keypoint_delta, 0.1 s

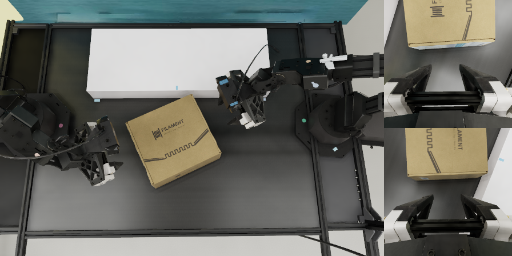R 105 751 241, -48 85 -19, -39 -2 92, 56. L -197 757 126, 45 88 17, 37 -1 -93, 56. Camera 863, 1 97 25, 100 -1 0

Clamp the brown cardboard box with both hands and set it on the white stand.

R493498503503497495500500494 L505496488507497509502495508
